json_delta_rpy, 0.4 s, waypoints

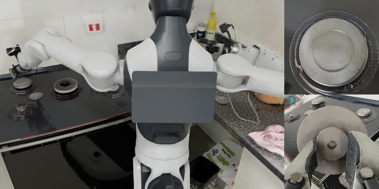R 312 -199 314, 42 91 7, 90 -40 -19, 28. L 514 762 79, 58 51 -63, 64 -77 -3, 91. Camera -937 144 856, 83 -4 -55, -5 -100 0

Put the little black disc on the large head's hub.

{"right": {"position": {"x": 0.0, "y": -0.1, "z": 0.1}, "grip": 0.00}, "left": {"position": {"x": 55.5, "y": -146.2, "z": -17.0}, "rotation": {"roll": -1.3, "pitch": 5.6, "yaw": -23.3}, "grip": 0.75}}
